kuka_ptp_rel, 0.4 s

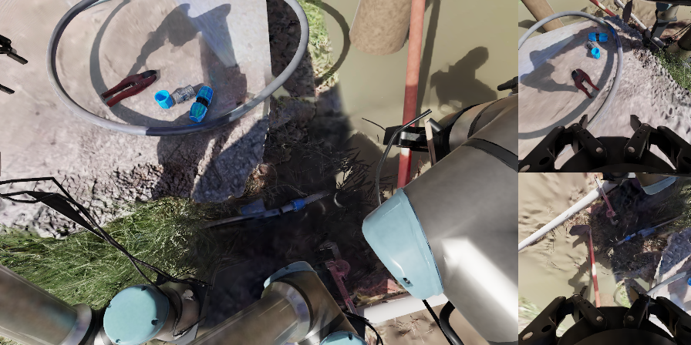R joints 44 -128 111 -96 -70 -41, 373 -286 613, 49 -2 -87, 3 100 -1, 88. L joints 129 -62 50 -73 -108 -52, 479 675 556, 13 -30 -95, -99 -6 -12, 88. Camera 100 -105 1033, 39 18 -90, 20 -97 -11

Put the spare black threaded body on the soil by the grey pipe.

L: PTP_REL {A1 0.08, A2 -0.05, A3 0.16, A4 -0.19, A5 -0.22, A6 0.03}
